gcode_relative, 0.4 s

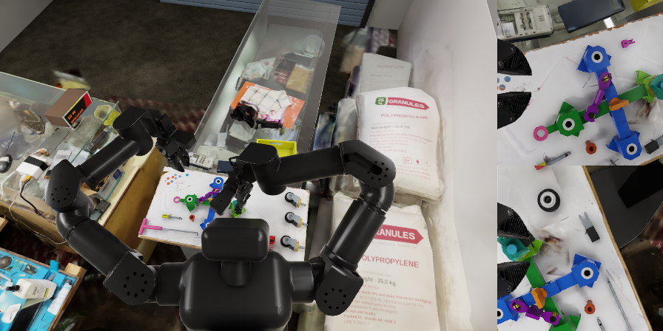R 297 13 141, 2 13 -99, 56 82 12, 27. L 465 209 131, -13 -22 -97, -86 51 -1, 20. Camera -159 -7 1091, 55 -3 -84, -2 -100 3

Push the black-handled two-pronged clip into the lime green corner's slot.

T1 G91 G1 X-11.9 Y4.3 Z-1.6 A0.7 B-2.6 C15.8 S27.9
T2 G91 G1 X0.0 Y0.0 Z0.0 A0.0 B0.0 C0.0 S21.1
